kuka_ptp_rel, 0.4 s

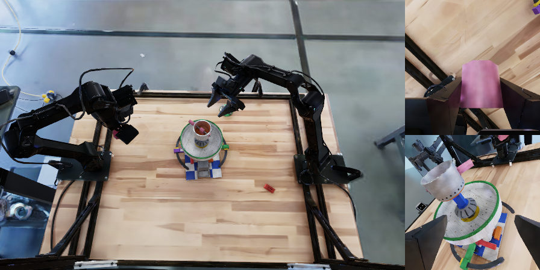R joints -44 122 102 -65 -67 -57, 182 -44 198, -64 66 -39, 77 48 -42, 79. L joints 33 66 65 -87 3 -20, 77 313 193, -3 -4 -100, -62 -79 5, 40. Camera -314 6 1024, 42 0 -91, 1 -100 1

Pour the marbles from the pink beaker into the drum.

R: GRIP(79.8)
L: PTP_REL {A1 -1.12, A2 6.25, A3 9.68, A4 -0.28, A5 3.19, A6 -17.20}
L: GRIP(0.0)
